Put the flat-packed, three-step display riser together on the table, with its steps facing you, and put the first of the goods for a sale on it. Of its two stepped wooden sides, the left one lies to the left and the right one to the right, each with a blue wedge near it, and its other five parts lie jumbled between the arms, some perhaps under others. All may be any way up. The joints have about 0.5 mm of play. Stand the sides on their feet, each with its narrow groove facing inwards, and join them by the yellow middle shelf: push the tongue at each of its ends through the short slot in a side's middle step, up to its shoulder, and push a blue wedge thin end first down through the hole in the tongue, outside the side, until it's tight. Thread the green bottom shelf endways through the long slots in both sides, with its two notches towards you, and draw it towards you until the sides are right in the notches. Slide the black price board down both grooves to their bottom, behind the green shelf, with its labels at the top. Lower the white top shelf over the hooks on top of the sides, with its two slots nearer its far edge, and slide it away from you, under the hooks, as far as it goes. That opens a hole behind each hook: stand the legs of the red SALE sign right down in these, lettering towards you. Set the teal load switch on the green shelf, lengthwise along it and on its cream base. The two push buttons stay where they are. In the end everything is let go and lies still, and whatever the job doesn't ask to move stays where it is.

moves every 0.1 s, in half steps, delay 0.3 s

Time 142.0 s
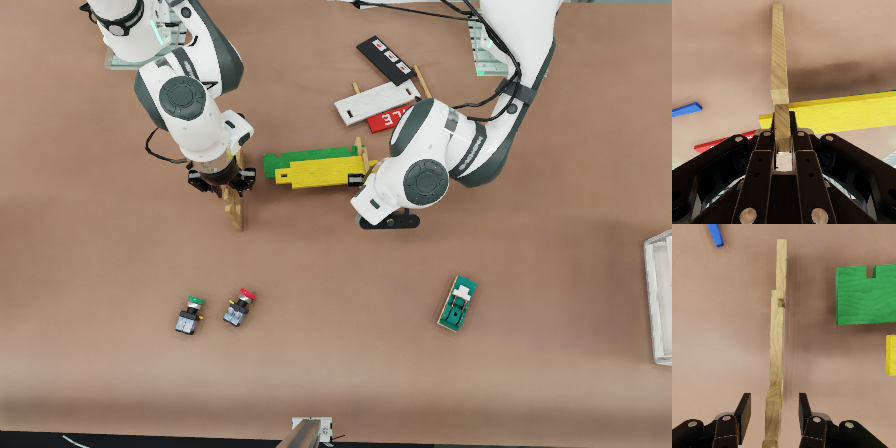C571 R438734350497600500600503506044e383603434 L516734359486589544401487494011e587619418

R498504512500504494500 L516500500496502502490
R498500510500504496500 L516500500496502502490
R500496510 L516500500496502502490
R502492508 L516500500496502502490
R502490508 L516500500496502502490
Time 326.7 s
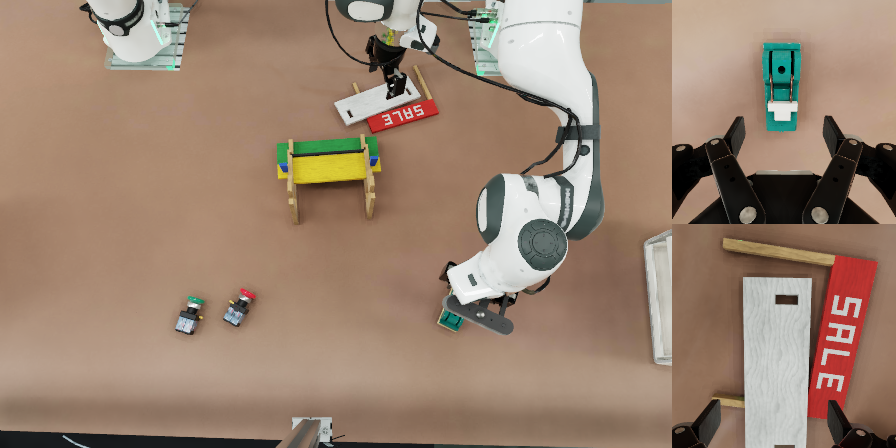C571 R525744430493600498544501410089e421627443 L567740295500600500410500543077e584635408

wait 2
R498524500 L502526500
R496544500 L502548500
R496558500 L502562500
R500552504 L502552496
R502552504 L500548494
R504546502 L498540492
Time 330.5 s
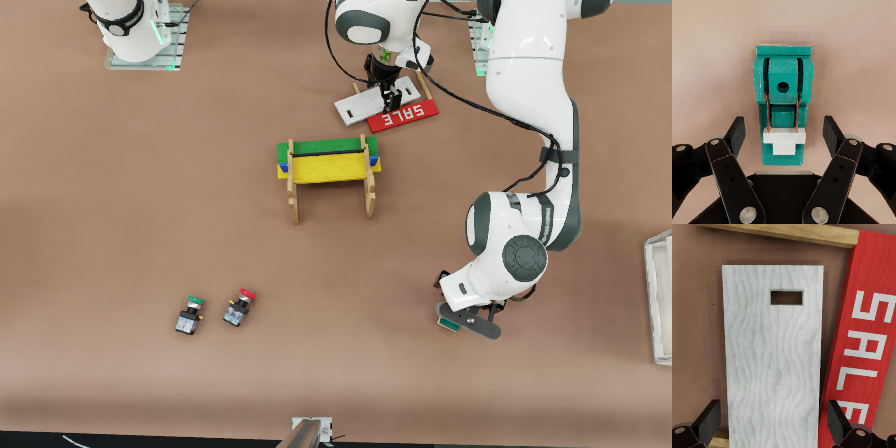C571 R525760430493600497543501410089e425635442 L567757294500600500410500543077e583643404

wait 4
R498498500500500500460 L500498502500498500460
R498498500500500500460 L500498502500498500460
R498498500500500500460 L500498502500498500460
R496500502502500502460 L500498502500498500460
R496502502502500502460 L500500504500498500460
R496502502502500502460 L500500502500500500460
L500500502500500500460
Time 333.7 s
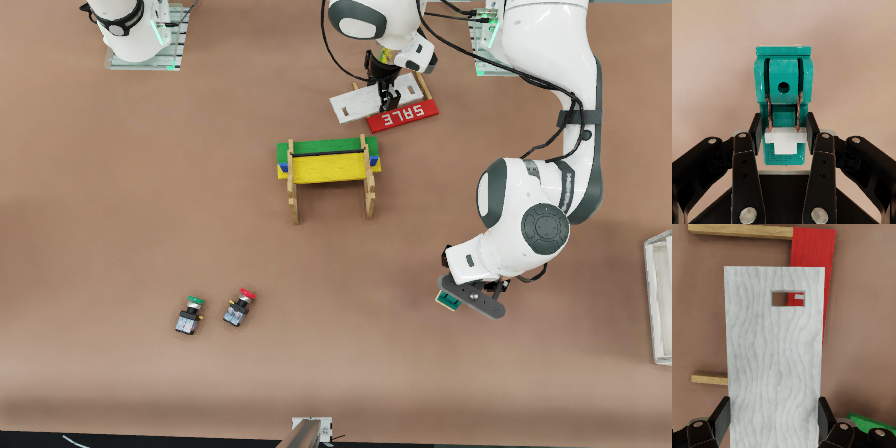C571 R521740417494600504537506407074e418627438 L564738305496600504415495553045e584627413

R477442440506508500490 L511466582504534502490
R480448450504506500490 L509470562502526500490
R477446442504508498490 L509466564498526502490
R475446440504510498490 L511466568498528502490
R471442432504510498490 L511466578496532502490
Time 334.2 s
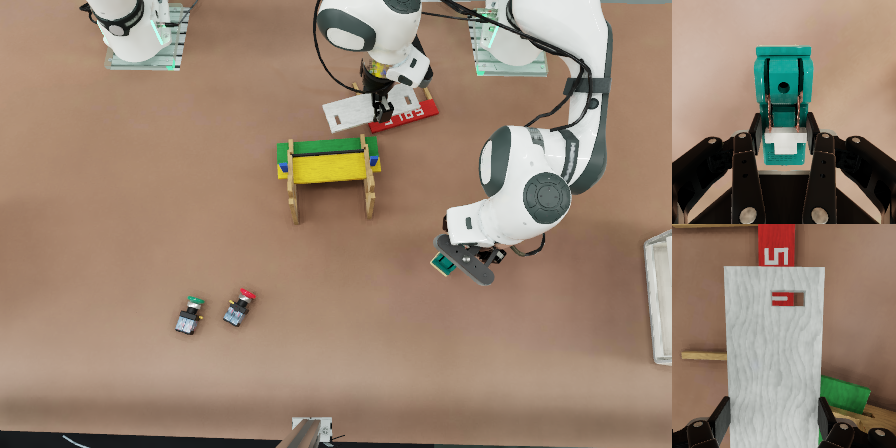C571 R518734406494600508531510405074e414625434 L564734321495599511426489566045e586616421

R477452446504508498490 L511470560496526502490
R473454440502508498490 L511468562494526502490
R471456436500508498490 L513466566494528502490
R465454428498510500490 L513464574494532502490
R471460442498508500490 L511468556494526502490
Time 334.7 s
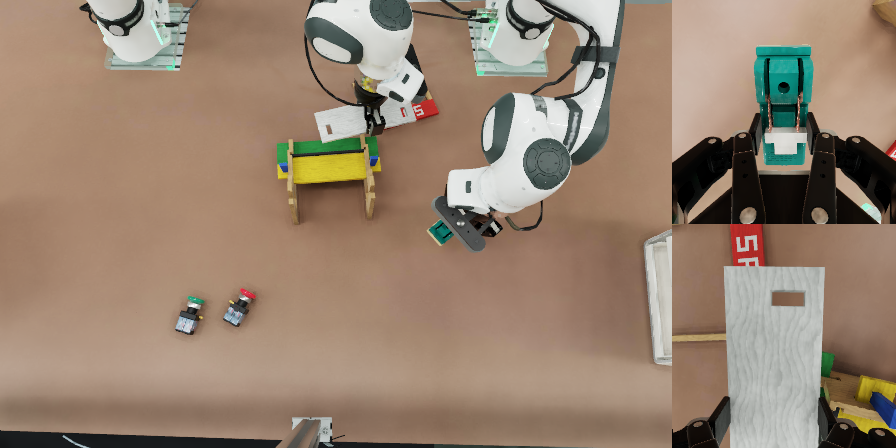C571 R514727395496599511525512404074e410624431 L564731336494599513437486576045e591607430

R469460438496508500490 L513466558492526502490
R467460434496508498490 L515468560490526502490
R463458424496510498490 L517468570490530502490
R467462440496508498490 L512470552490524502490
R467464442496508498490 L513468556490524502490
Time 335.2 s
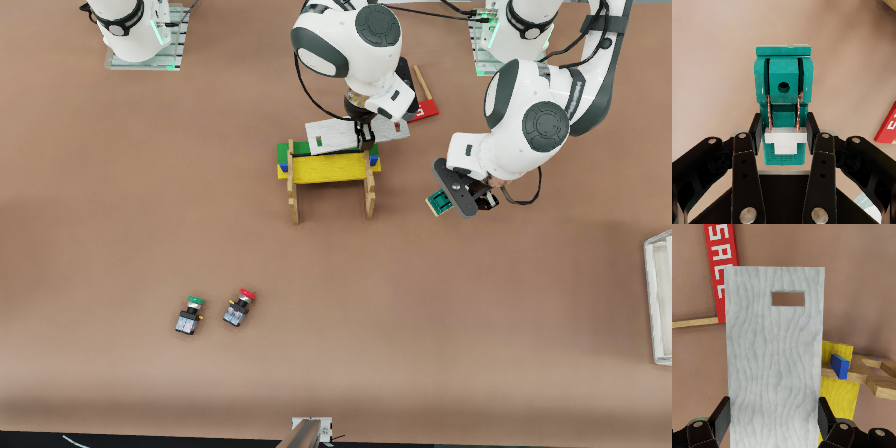C571 R509723384497599511520512403074e408623429 L565728349494599514448485584045e596600438

R467468444494506500490 L515466558488526502490
R465470440492508500490 L515466566486530502490
R472474454494506500490 L510468548488524502490
R472474454494504498490 L510466552486524502490
R472474452492504498490 L515468554484524500490
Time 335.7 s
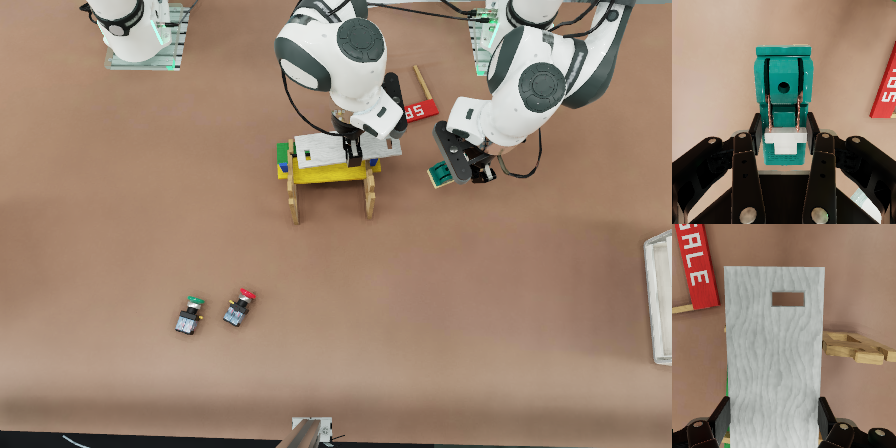C571 R503720371498600509514509401074e405622427 L567726365497599513463487592045e606594448

R471474446492506498490 L517468562482526500490
R478476456492504498490 L512470546484518500490
R480476458492504496490 L510468550484518502490
R484478462492502496490 L512468546484518500490
R484478464492502496490 L512468542482518500490e563498571
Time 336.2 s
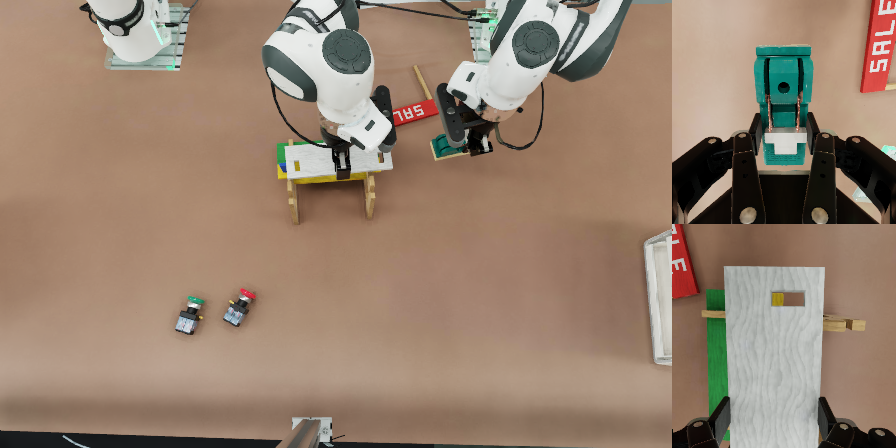C571 R498718363498600507510507401074e403622425 L569725379499600509479491597045e618590458

R484478466492502498490 L510468536482514500490e557502569
R488480474492502498490 L510468518484510502490
R488486474492502498490 L512470496486504502490
R488490474492502498490 L510472478488500502490
R488498478492502498490 L508474466490498500490
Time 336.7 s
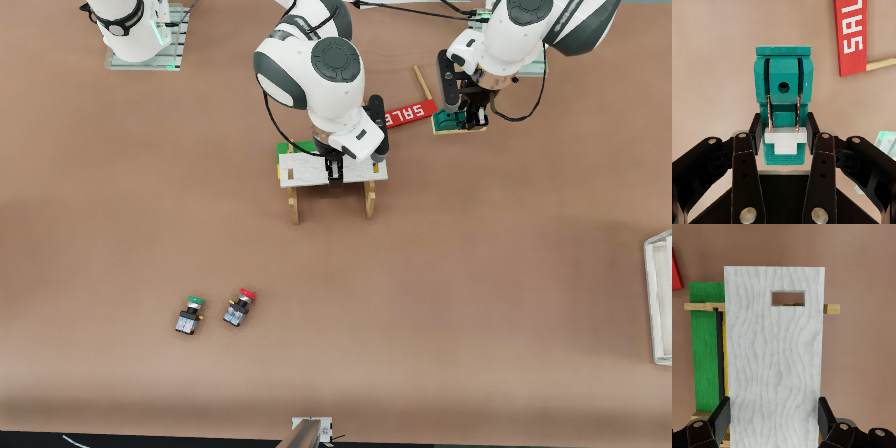C571 R495718358499600505508505400074e402621424 L570724393501600505492495600045e628589468

R490504482494500498490 L504474462490498500490
R492506488494500498490 L504476462490498498490
R494508490 L504476462490498498490
R496510490 L502476466492496500490
R496508490 L500480476494496500490
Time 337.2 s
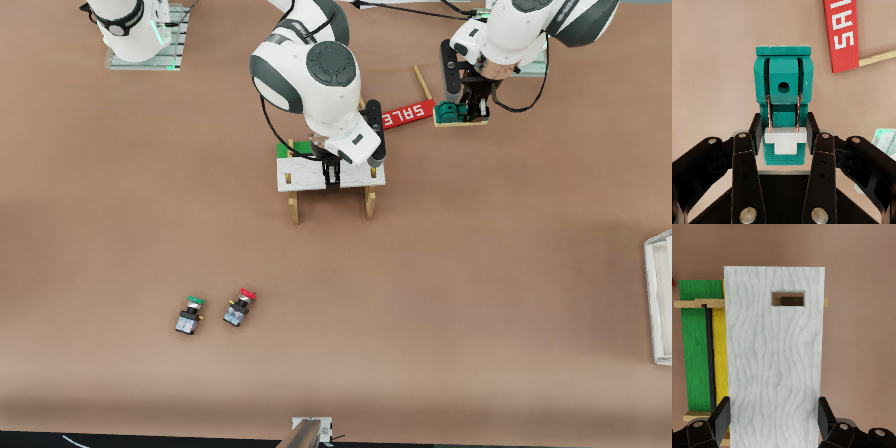C571 R494718356499600503507504400074e402621424 L571724396500600503494496600045e632590472

R496508488 L500488486
R496506488 L500496496
R496506488
R496504488 L500502504
R498502488 L500502504
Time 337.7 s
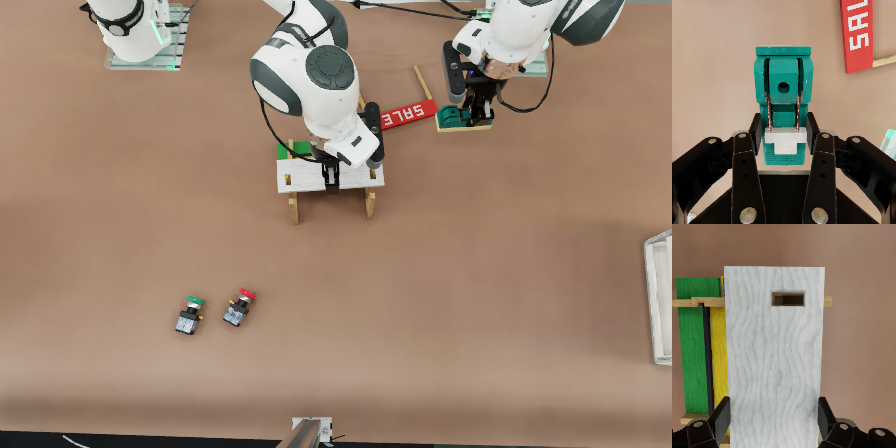C571 R494721356499600503507503400074e402622424 L572720391499600499492501600045e632590472

R498500488 L502502504
R498498488 L502502504
R498496488 L502502504
R498496488
R496496490
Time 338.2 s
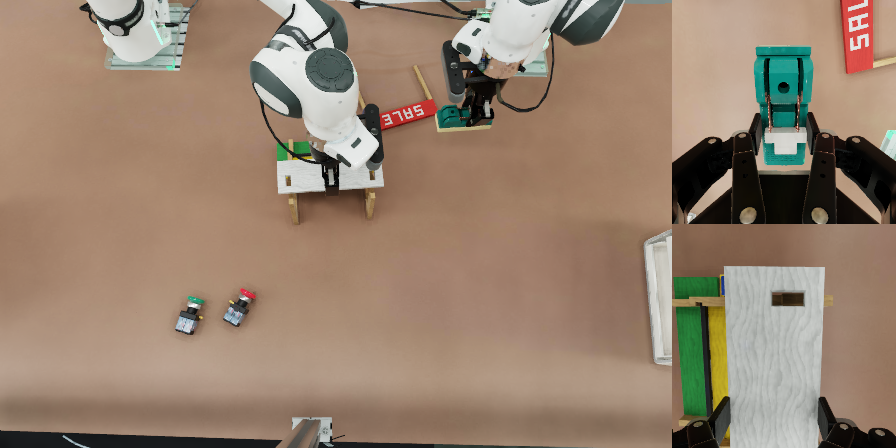C571 R494722356499600504507504400074e402622424 L572720391500600499492501600045e632590473

R496496496
R498494502
R498494504
R498492506
R496492504
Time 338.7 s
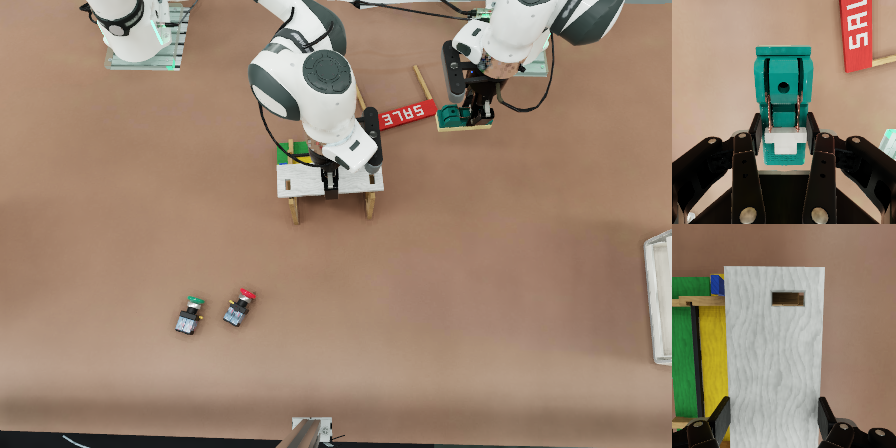C571 R494722354500600502507502400074e402622424 L572720391500600499492501600045e632590473

R494494502
R496498502
hold
hold
hold
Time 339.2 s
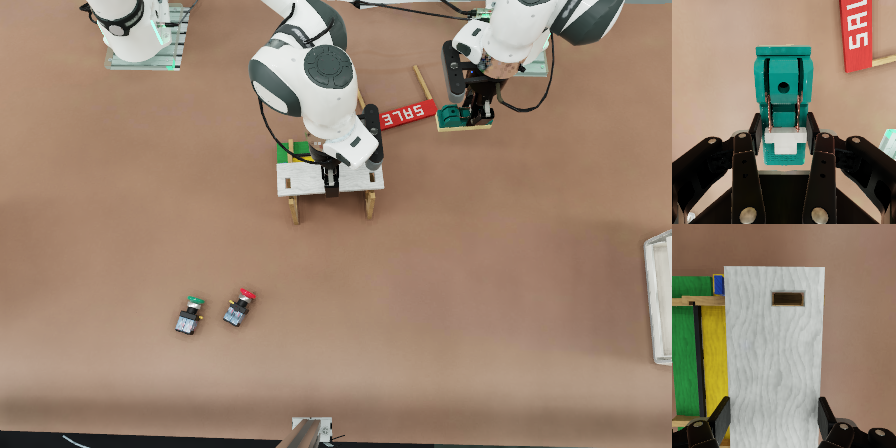C571 R494721354500600501508501400074e402621425 L572720391500600499492501600045e632590473

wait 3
R504506500
R506510500
R506512500
R506514500498500500490
R506514500
R506512500
R506510498
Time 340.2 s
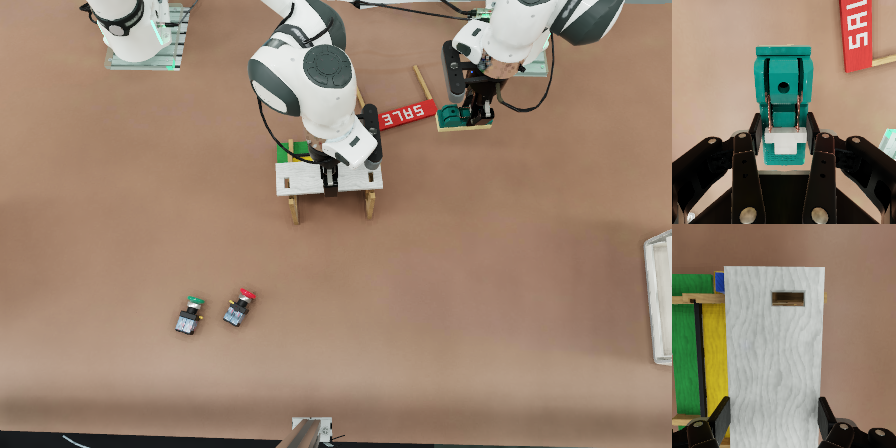C571 R493722355500600501508501400074e402621425 L572720391500600499492501600045e632590473

R506506498
R506506496
R504506496
R504506496
R504506496
R502504496
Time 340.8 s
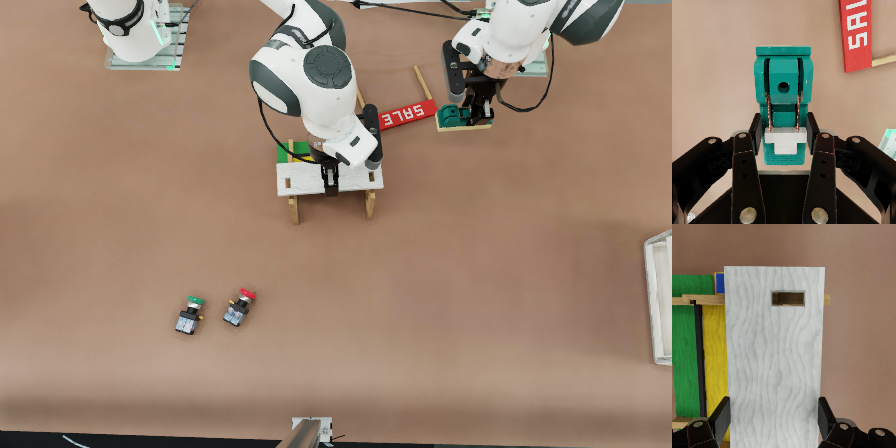C571 R494723355500600500508500400074e402621425 L572720391500600499492501600045e632590473

R502502494
R502500494
R502498494
R502498494
R502498494
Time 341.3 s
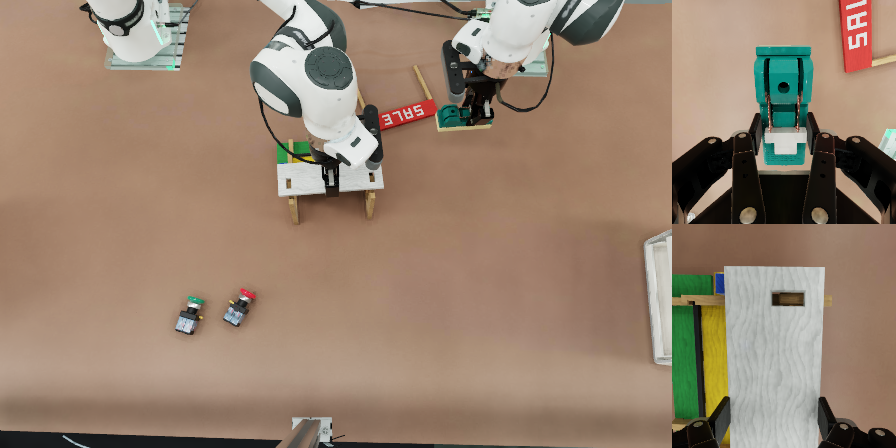C571 R494723355500600500508500400074e402621425 L572720391500600499492501600045e632590473

R502500496
hold
hold
hold
hold
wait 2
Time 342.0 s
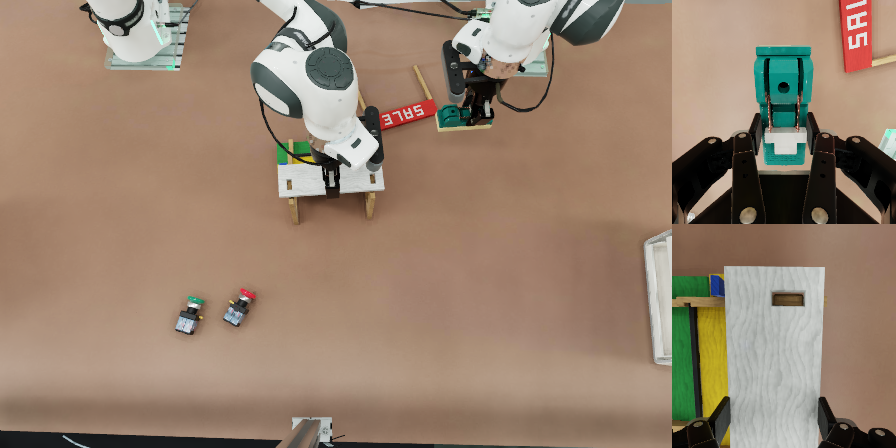C571 R494723355500600500507500400074e402622425 L572720391500600499492501600045e632590473

hold
R496500504
R496502504
R496504504
R498508504
R498510504
R498512504
R498512502
R498516502
R498520502
R498524502
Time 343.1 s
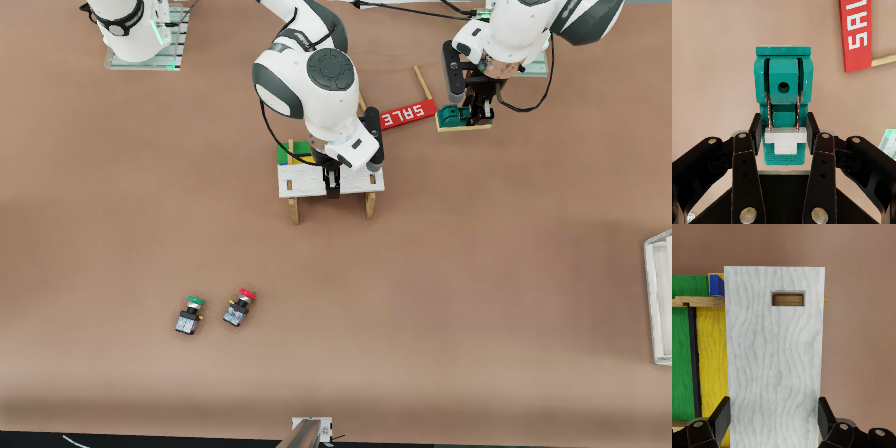C571 R494724355500600500508500400074e403622425 L572720391500600499492501600045e632590473

R498528502
R500534502
R500536502
R500532502
R500524502
R500512502
R500508502
R500508502
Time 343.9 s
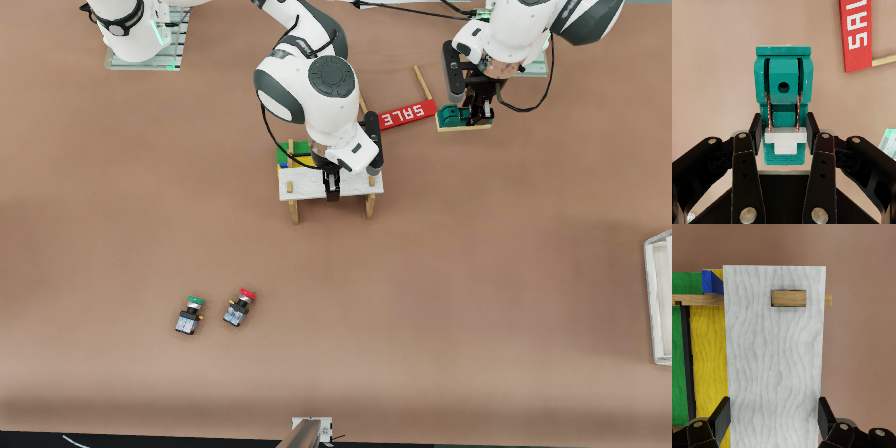C571 R494728355499600500508500400074e403623424 L572720391500600499492501600045e632590473

R500508502
R500508502
R500508502
R500508502
R500508502500500498516
R500508502500500498516
R500508502500500498516
R498508502500500498509
R496502502
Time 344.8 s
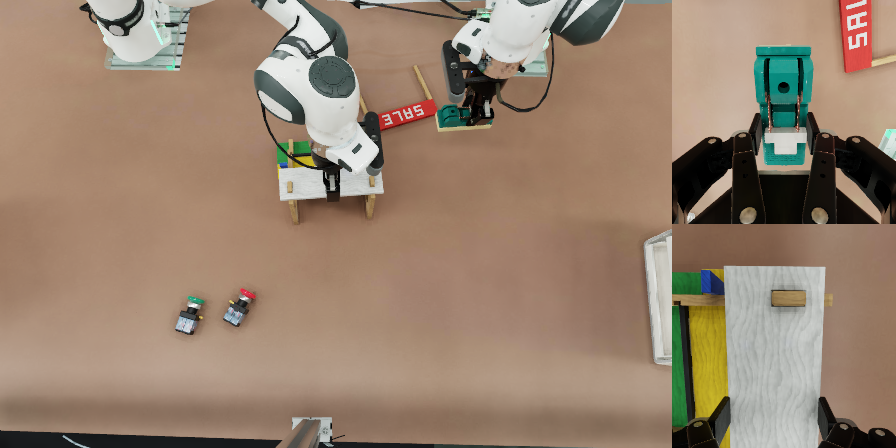C571 R494728355499600500508500400077e403623424 L572720391500600499492501600045e632590473

R496494502
R498490502
R498490502
R498490502
R498490502
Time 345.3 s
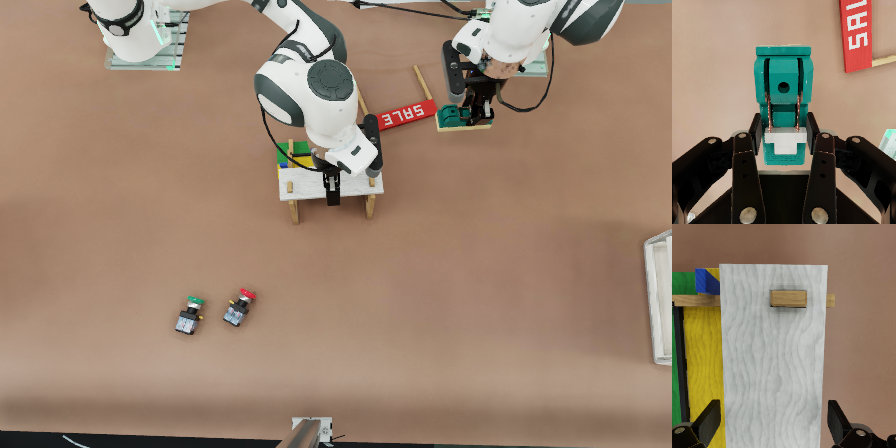C571 R494730355500600499508499400089e403624424 L572720391500600499492501600045e632590473

R498492502
R498502504
R496514504
R496520504
R496524502
R500522498
R502520494
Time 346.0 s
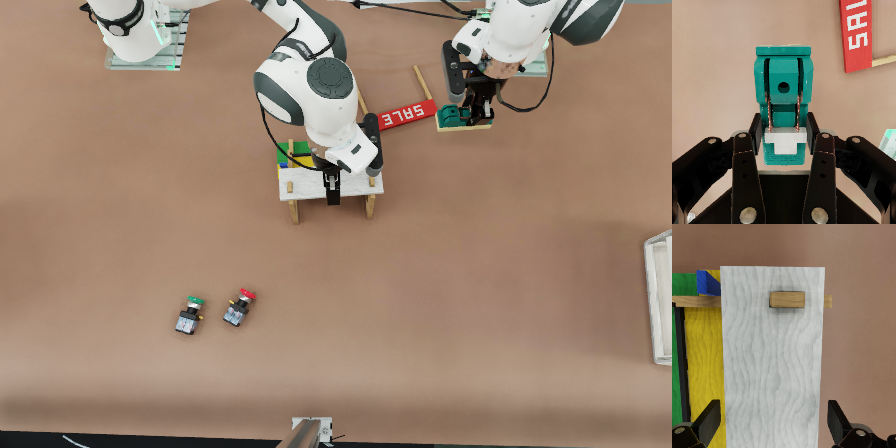C571 R494729354500600499508499400089e403623424 L572720391500600499492501600045e632590473

R506516488
R508516484
R510516480
R512516478
R514516476
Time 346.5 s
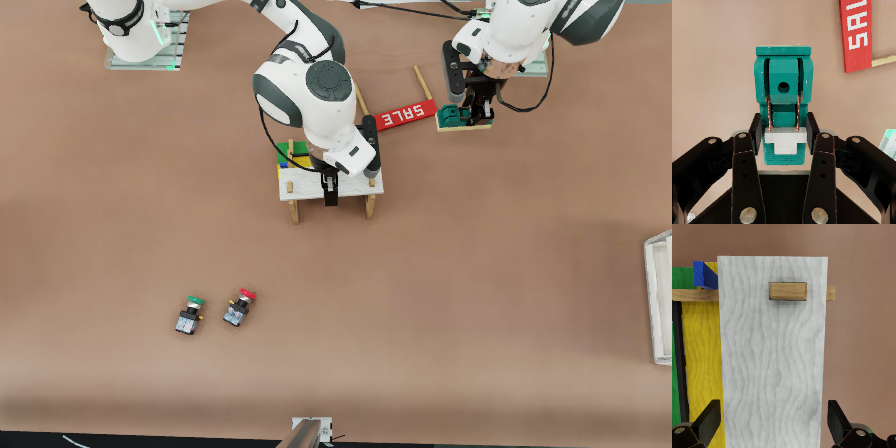C571 R493730354499600499507499400089e403623424 L572720391500600499492501600045e632590473

R516516476
R516516476
R516516478
R516514478
R514514480
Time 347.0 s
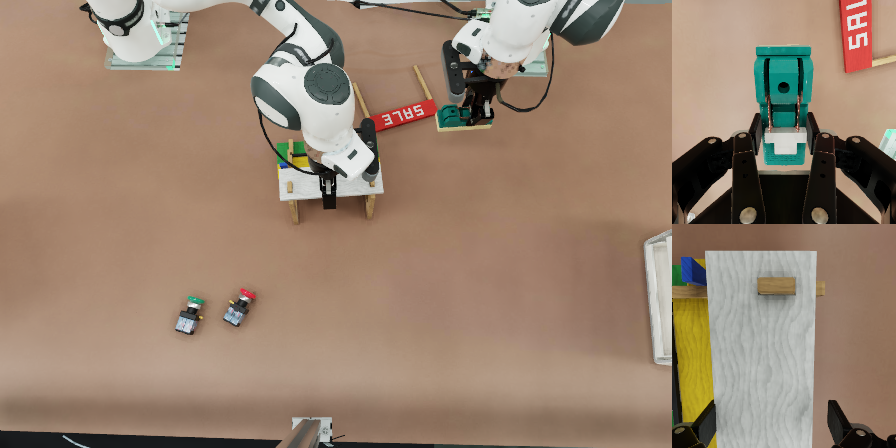C571 R493731352499600499506499400089e403624423 L572720391500600499492501600045e632590473

R512514482
R512514486
R510514488
R512512488
R510508490
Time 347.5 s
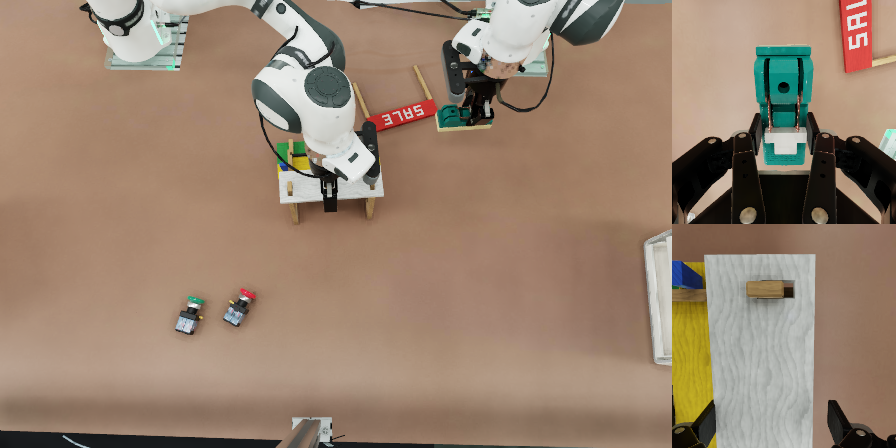C571 R493731351500600498506498400089e404625423 L572720391500600499492501600045e632590473

R508502494
R508496496
R506496500
R504494502
R502496504
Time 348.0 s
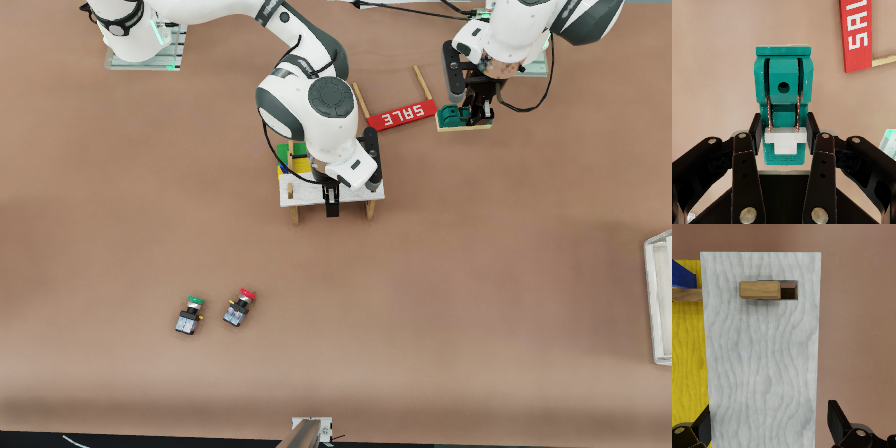C571 R494733349499600500508500400089e405628421 L572720391500600499492501600045e632590473

R502496504
R502496504
R502496504
R500498504
hold
R498500502
R496500502
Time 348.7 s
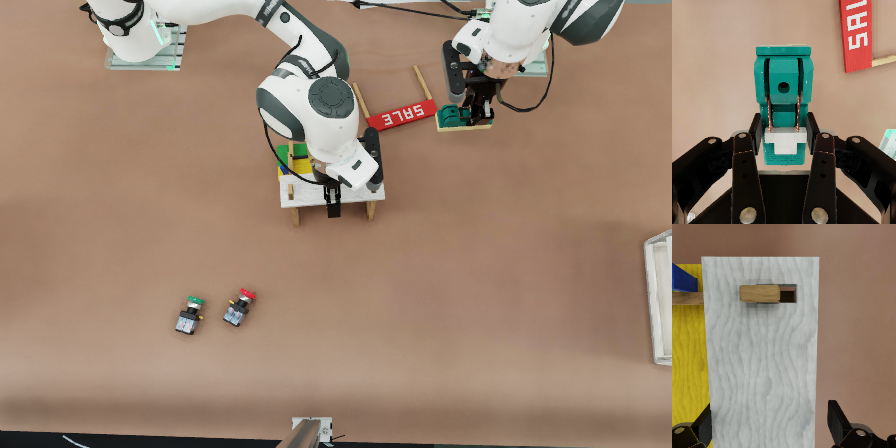C571 R495733349500600500508500400089e405628421 L572720391500600499492501600045e632590473

R496500502
R496500502
R496500502
R496500502
R496500502
R496500502
R496500502
R496500502
R496476512
R496452520
R494420532
R490398544500500504500
R483418568502498508500
R479446590502496512500
R477478600500496514500
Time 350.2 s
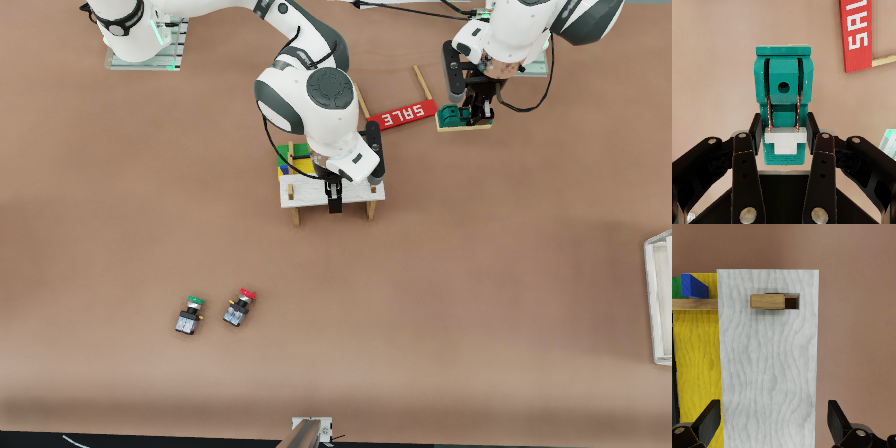C571 R496727350501600499508499400089e404625423 L572720391500600499492501600045e632590473

R477498606500496514500
R477504606498498516500
R479502602498500514500
R487502598496500512481
R493504596496498512481
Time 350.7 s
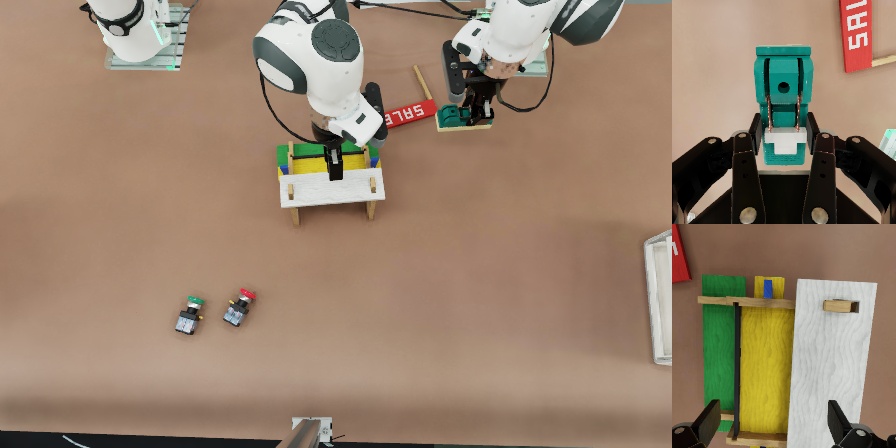C571 R494719366497600501513502401089e401616430 L572720391500600499492501600045e632590473

R499508592494498510482
R509512588494496508500
R515516584492496508500
R519518580492496506500
R533524570492496504500
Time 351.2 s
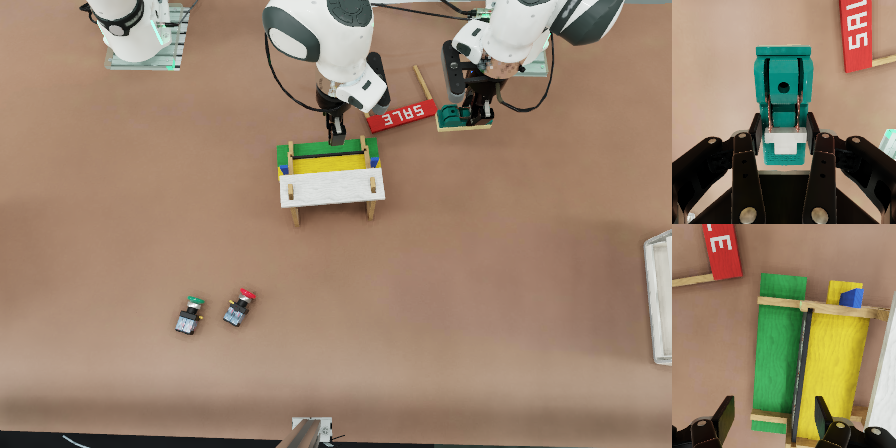C571 R494721386491600503518505402070e401611437 L572720391500600499492501600045e632590473

R543528560492496502500
R550532552490496500500
R562542541490496498500
R572550535492494498500
R578556531492494498500
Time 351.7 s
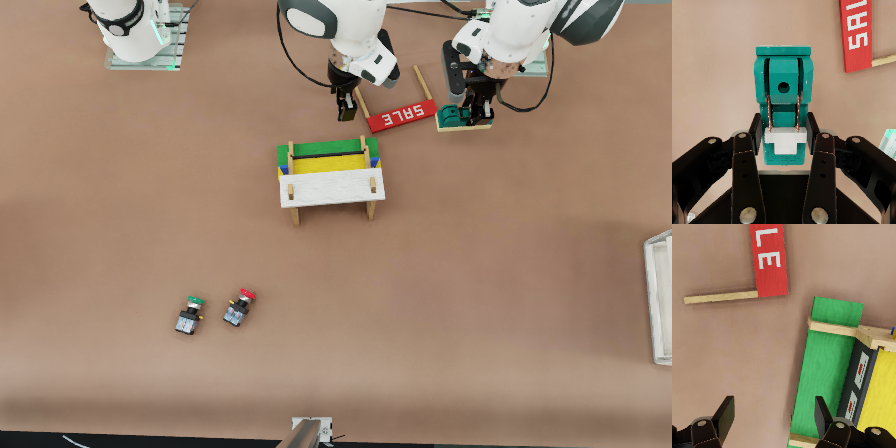C571 R499725403489599504523507403070e403610441 L572720391500600499492501600045e632590473

R590558517492496496500
R600558507490496494500
R600556497490498492500
R582546489492500494500
R574540487492500496500
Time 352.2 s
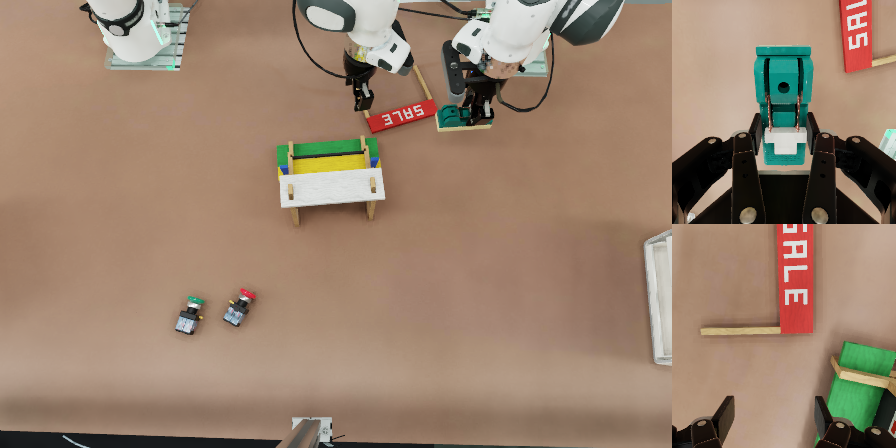C571 R509732413492600504528506404070e409615442 L572720391500600499492501600045e632590473

R566534485490500496500
R564530485490500496500
R560528487490500498500
R552526488490500498500
R548524486490500500500
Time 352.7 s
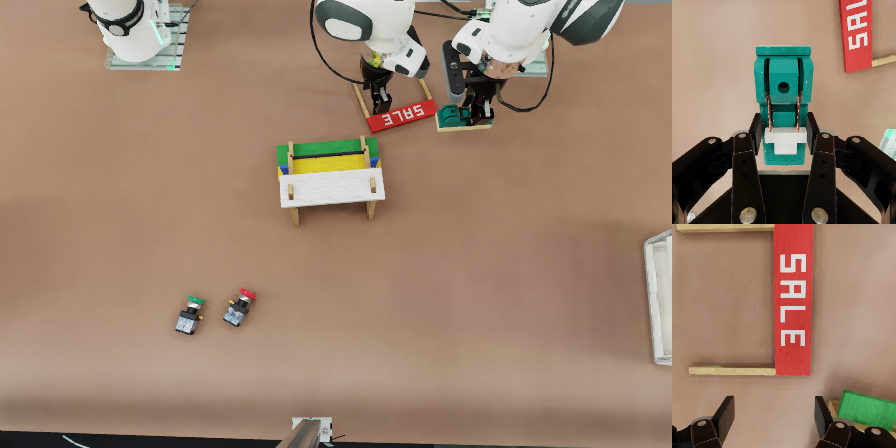C571 R519739415497600504531505405070e416622440 L572720391500600499492501600045e632590473

R542522486490500500500
R540522484490500500500
R538520484490500500500
R538520484490500500500
R532518484490500500500
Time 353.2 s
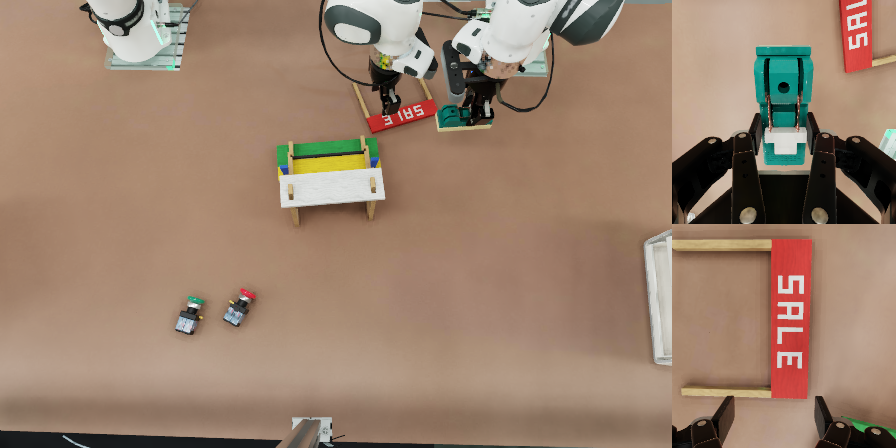C571 R525742416499600504532504405070e418626440 L572720391500600499492501600045e632590473

R528516484490500500500
R524514484490500500500
R522512484490500502500
R520510484490500502500
R520510484490500502500
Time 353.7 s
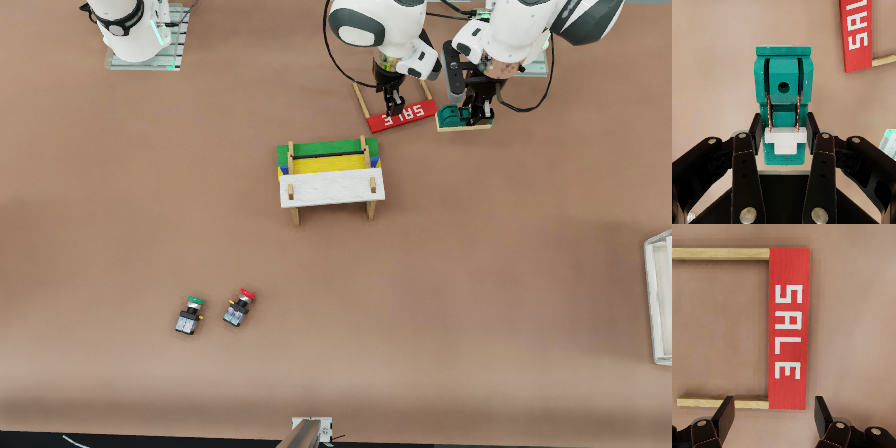C571 R527743416500600505532504405070e420629440 L572720391500600499492501600045e632590473

R518510486492502502500
R514506488494504502500
R508500488
R502494492
R498492496
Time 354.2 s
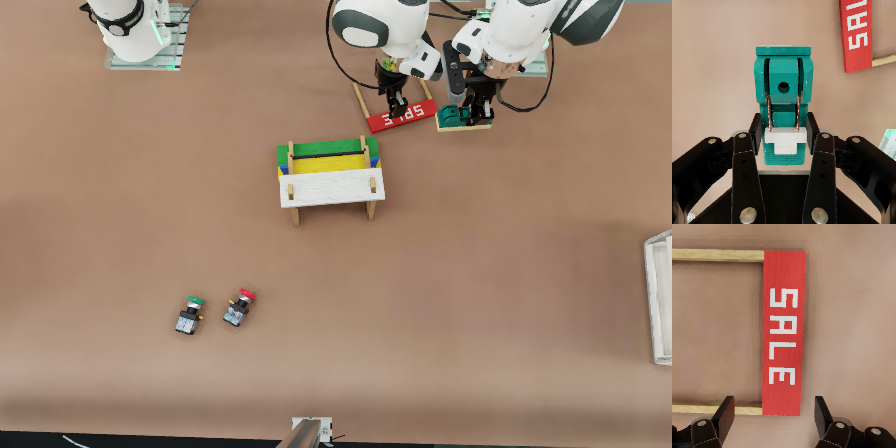C571 R529745415500600502533502406070e421631440 L572720391500600499492501600045e632590473

R496492498
R494496500
R494498502
R494498502
R494498502
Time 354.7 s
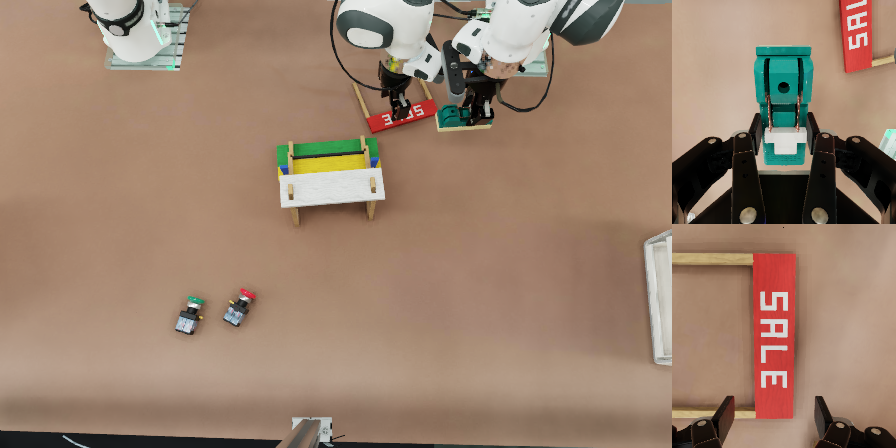C571 R531745414499600500531500405070e423633440 L572720391500600499492501600045e632590473

R494498502
R494498502
R494498502
R494498502
R494498502
R494498502
R494498502
R496496502
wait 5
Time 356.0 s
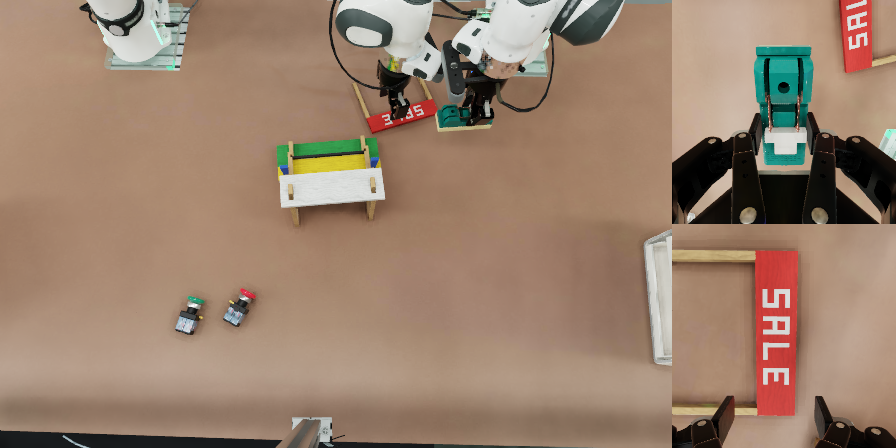C571 R530745414499600500532500405070e422632441 L572720391500600499492501600045e632590473

hold
R504528500
R504548502
R506562502
R510554502
R514552502
R518546502
R518544500
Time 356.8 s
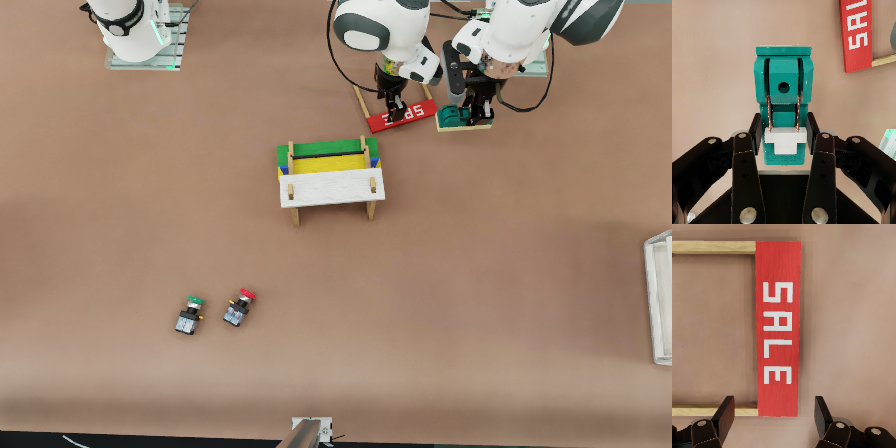C571 R528748414498600500531501405070e423633440 L572720391500600499492501600045e632590473

R520536500
R520534498
R520532498
R520532496
R522530496
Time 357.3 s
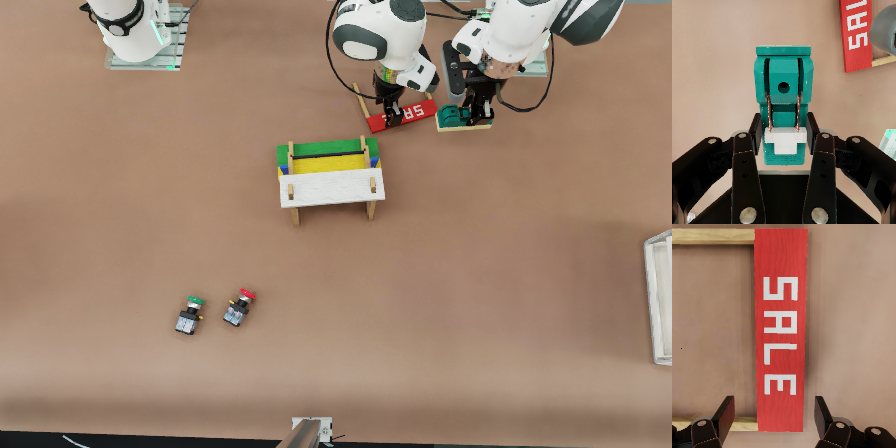C571 R528755415498600501531502405070e424635440 L572720391500600499492501600045e632590473

R522530496
R522528496
R522524496
R524520496
R524516494
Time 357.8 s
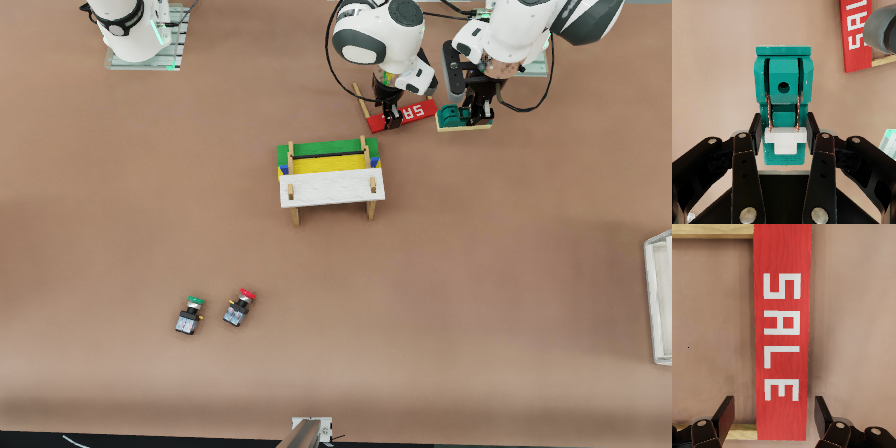C571 R528758415498600501531502405070e424637440 L572720391500600499492501600045e632590473

R524514494
R524514494
R524514494
R522514494
R520510494
R514504494
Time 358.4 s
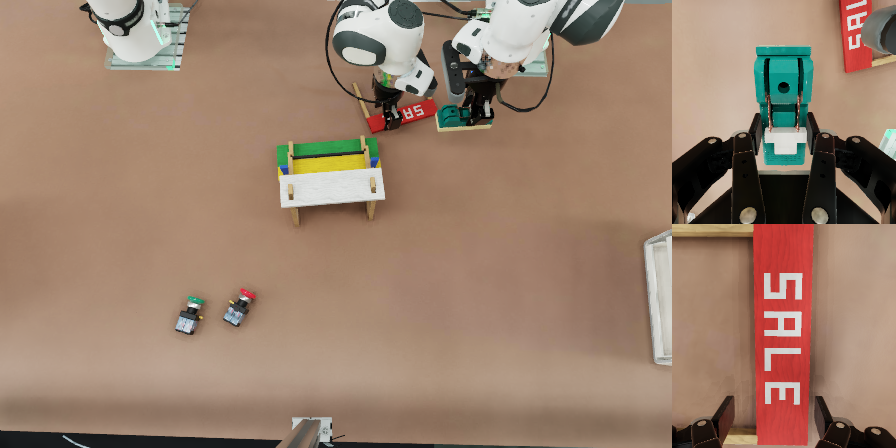C571 R528759416498600501531502405070e425638440 L572720391500600499492501600045e632590473

R508498496
R500494498
R496494500
R494496502
R494496502
